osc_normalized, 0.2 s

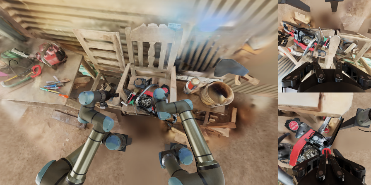R 345 -19 255, -4 5 -100, -99 -15 3, 5. L 369 317 410, 45 -17 -88, -2 98 -20, 56. Camera 81 3 1206, 38 13 -92, 16 -98 -8

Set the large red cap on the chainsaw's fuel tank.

[-0.015, 0.012, -0.028, -0.028, -0.027, 0.016, 1.00, -0.011, 0.153, 0.000, 0.189, -0.018, -0.027, -0.27]
